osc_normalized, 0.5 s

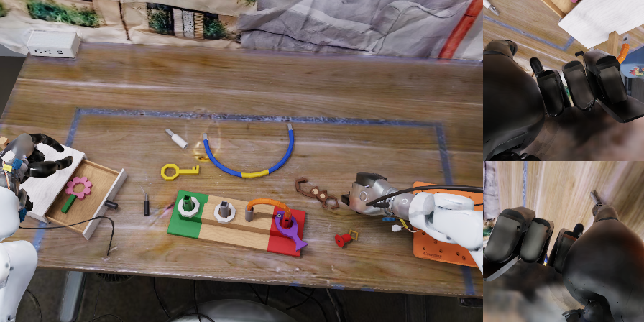R 533 -296 54, 46 -20 -87, -40 -92 0, 26, tips 0 -143 243, -1 -179 243, 9 -146 145, 33 -145 138, 48 -147 128. L 509 396 222, 42 -45 -79, 64 76 -9, 25, tips -36 151 231, -35 184 230, -13 155 133, 7 158 128, 24 168 121. Camera -8 -32 1105, 51 4 -86, 8 -100 0

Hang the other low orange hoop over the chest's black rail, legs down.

[0.000, 0.000, 0.000, 0.000, 0.000, 0.000, 0.38, 0.000, 0.000, 0.000, 0.000, 0.000, 0.000, 0.000, 0.000, 0.000, 0.000, 0.000, 0.000, 0.000, 0.000, 0.000, -0.044, -0.399, -0.013, -0.091, -0.060, -0.246, 0.33, -0.005, -0.010, 0.004, -0.004, 0.014, 0.004, 0.000, 0.000, 0.000, 0.000, 0.000, 0.000, 0.000, 0.000, 0.000]
